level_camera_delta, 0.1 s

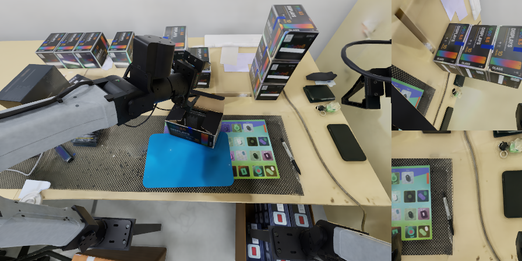R 359 260 223, 2 89 46, 100 -1 -3, 98. L 3 324 360, 60 46 65, 32 -89 33, 98. Camera 563, -3 86 51, 100 3 0

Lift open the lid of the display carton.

L519530541485511512500
